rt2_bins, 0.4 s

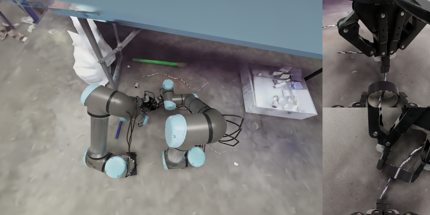R 455 -115 37, 0 0 -100, 92 39 0, 2. L 455 -51 23, 3 -82 -57, -100 -4 0, 44. Camera -12 22 1068, 39 -9 -92, -12 -99 5

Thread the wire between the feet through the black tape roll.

0 128 132 127 128 128 120 254 128 128 128 128 128 128 241
